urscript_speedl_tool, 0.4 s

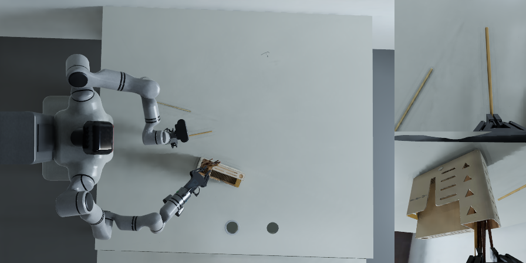R 107 1784 -145, 65 45 61, -68 -2 73, 17. L -28 1944 -6, 24 97 -1, 20 -6 -98, 4. Camera 1999, 4 100 1, 100 -4 0

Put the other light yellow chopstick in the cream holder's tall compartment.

speedl(in_tool([0.009, -0.032, -0.162, -0.24, 0.02, 0.06]), a=5) # right
rq_move(181) # right
speedl(in_tool([0.059, 0.101, -0.201, -0.45, -0.55, -1.05]), a=5) # left
rq_move(255) # left
